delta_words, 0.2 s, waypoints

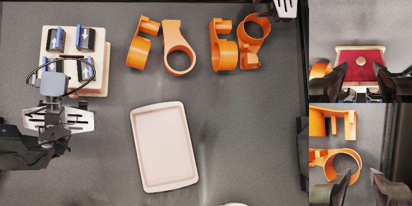R 276 758 368, -18 98 -2, -6 1 100, 32. L -188 751 119, 2 83 56, -100 -1 4, 50. Camera 833, 2 99 16, 100 -2 0

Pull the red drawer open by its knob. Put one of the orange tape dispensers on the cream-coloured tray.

R right 2 away 2 cw 1 close 1 L right 3 up 7 away 1 tipright 1 close 1
